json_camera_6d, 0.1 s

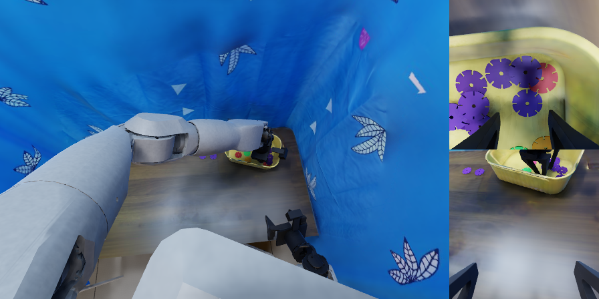R 192 236 788, -26 -46 85, 96 -17 20, 88. L 168 32 998, 16 43 89, -34 87 -36, 45. Base. Head 20 66. Camera 968, 0 -39 -92
{"right": {"position": [0.192, 0.236, 0.788], "rotation": [-0.051, -0.871, -0.489, 0.964, -0.171, 0.204], "gripper": 0.088}, "left": {"position": [0.168, 0.032, 0.998], "rotation": [0.928, 0.241, -0.284, -0.336, 0.869, -0.362], "gripper": 0.045}, "base": [0.000, 0.000, 0.000], "head": [0.353, 1.159]}

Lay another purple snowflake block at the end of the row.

{"right": {"position": [0.192, 0.229, 0.783], "rotation": [-0.052, -0.857, -0.512, 0.964, -0.177, 0.200], "gripper": 0.090}, "left": {"position": [0.173, 0.033, 1.000], "rotation": [0.923, 0.253, -0.290, -0.348, 0.869, -0.352], "gripper": 0.044}, "base": [0.000, 0.000, 0.000], "head": [0.353, 1.160]}
